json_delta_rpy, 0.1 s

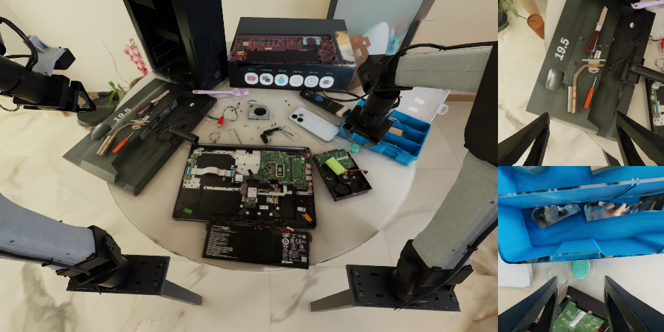R 374 -288 47, 11 -8 -99, -63 -78 -1, 51. L 323 433 209, 49 -4 -87, -8 -100 0, 71. Camera -77 -2 556, 57 5 -82, 5 -100 -3

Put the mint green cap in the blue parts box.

{"right": {"position": {"x": -0.1, "y": 0.1, "z": -2.0}, "rotation": {"roll": 0.0, "pitch": 0.1, "yaw": -0.4}, "grip": 0.53}}
